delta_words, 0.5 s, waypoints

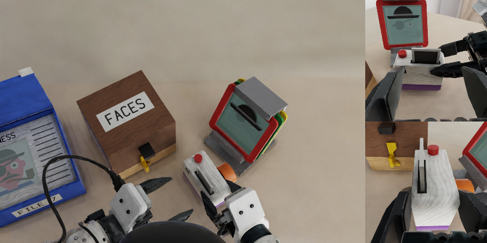R 65 775 256, -49 34 80, 85 -2 53, 44. L -6 722 227, 82 22 53, 55 -1 -84, 61. Camera 859, 1 89 45, 100 -1 0

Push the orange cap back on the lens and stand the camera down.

R left 10 down 15 near 9 ccw 3 tipleft 1 close 43 L left 1 up 4 away 4 tipaway 1 ccw 1 open 1
